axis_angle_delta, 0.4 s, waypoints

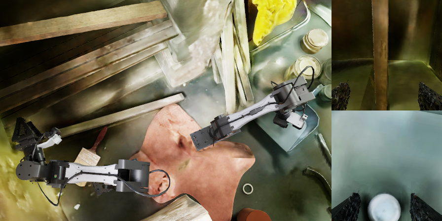R -77 -611 24, -37 -25 -90, -56 83 -1, 52. L 260 403 521, 100 -5 0, 0 1 -100, 69. Camera -110 55 1513, 21 -10 -97, -41 -91 0

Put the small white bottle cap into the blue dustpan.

right position: 0.1 1.2 0.9; rotation: 1.00 -0.07 0.00 2.5; gripper: 5.2
left position: 0.0 0.0 0.0; gripper: 7.0
